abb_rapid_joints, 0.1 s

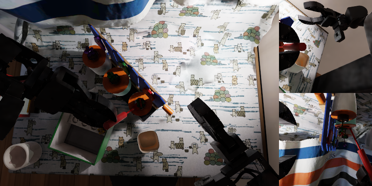R joints 62 -20 -2 -124 98 -18 -31, 199 -117 227, 81 58 -11, 4 15 99, 64. L joints 8 58 -19 -121 4 -37 -77, 156 101 284, -41 -72 -56, -56 68 -47, 17. Camera 157 24 691, 15 2 -99, 2 -100 -1
T_ROB_R: MoveAbsJ [61.9,-19.7,-1.9,-124.1,97.9,-17.6,-31.2], vmax, fine, tool0;
T_ROB_R: g_MoveTo 63.6;
T_ROB_L: MoveAbsJ [7.8,58.3,-19.4,-120.9,4.1,-37.1,-76.9], vmax, fine, tool0;
T_ROB_L: g_MoveTo 16.9;

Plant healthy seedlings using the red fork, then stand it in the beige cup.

T_ROB_R: g_MoveTo 63.5;
T_ROB_L: MoveAbsJ [7.7,57.7,-19.7,-120.2,3.5,-37.6,-76.9], vmax, fine, tool0;
T_ROB_L: g_MoveTo 0.0;
